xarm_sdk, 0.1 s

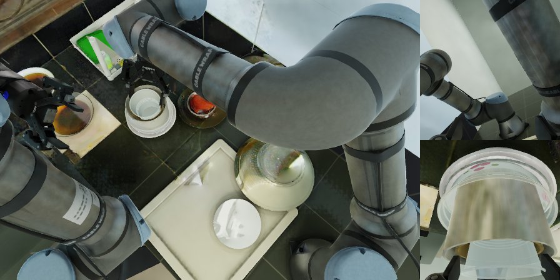R 441 170 143, -68 21 -70, -26 -96 -3, 88. L 276 262 316, -53 -84 11, -77 43 -48, 79. Camera 74 -5 759, 38 -1 -93, 0 -100 1
right.set_servo_cartesian([441.0, 169.8, 143.5, -177.3, 45.5, -13.3])
right.set_gripper_position(850)
left.set_servo_cartesian([276.2, 261.9, 315.5, -77.0, -60.7, 136.1])
left.set_gripper_position(768)

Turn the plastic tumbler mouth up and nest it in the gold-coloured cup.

right.set_servo_cartesian([474.7, 159.2, 190.6, -177.3, 45.5, -13.1])
left.set_servo_cartesian([276.2, 261.9, 315.4, -76.8, -60.7, 135.9])
